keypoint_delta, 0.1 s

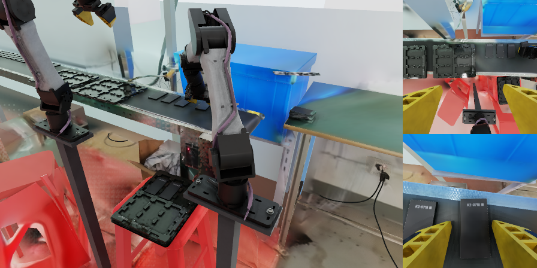R 8 419 975, 22 83 51, 92 -1 -39, 63. L -363 129 1013, 22 89 40, 87 0 -49, 94. Camera 439, 0 50 86, 100 0 0

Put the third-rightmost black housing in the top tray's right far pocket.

R502503499497501502505500498 L500500500
